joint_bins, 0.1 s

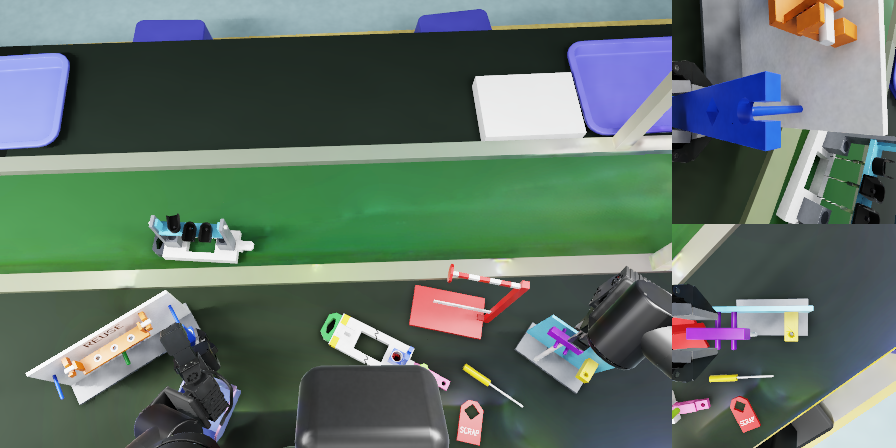R joints -70 -93 82 -131 148 -73 -56, 270 -433 221, -10 8 -99, -79 60 13, 27. L joints 36 54 -20 -120 66 -7 60, 286 373 56, 62 38 -68, 51 -86 -2, 29. Camera 76 23 1252, 38 2 -92, 1 -100 -2

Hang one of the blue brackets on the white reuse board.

128 128 128 128 128 128 128 66 126 127 129 128 134 130 129 0
